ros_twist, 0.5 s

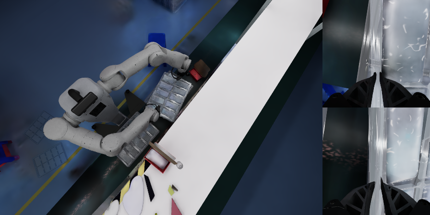R 280 267 110, -4 29 -96, -23 93 29, 14. L 222 672 116, -1 3 -100, 23 -97 -3, 10. Camera 468 90 1224, -17 21 -96, 77 64 0

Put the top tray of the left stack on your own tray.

right_twist: {linear: {x: 0.000, y: 0.000, z: 0.033}, angular: {x: 0.00, y: 0.00, z: 0.00}}
right_gripper: {position: 0.000}
left_twist: {linear: {x: 0.000, y: 0.001, z: 0.033}, angular: {x: 0.01, y: 0.00, z: 0.00}}
left_gripper: {position: 0.000}
